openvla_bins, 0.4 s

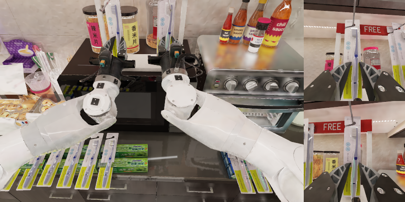R 57 -211 627, -6 -85 53, 100 -4 5, 20. L -116 -213 636, 11 -91 39, 99 9 -7, 21. Camera 696, 0 -74 -68

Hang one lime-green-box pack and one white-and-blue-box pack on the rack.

128 128 128 128 129 129 115 128 128 128 128 128 128 113
